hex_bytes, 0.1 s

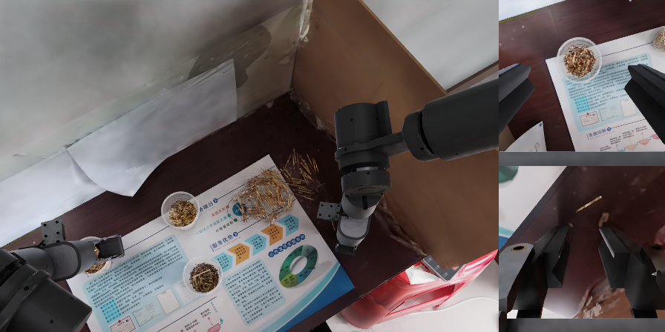R 176 953 231, 11 99 8, 23 -11 97, 27. L -259 830 157, -7 97 25, 97 0 25, 76. Camera 972, 0 94 34, 100 0 0

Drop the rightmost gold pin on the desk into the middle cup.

81D8057FA816814760A3E800800800800800800000
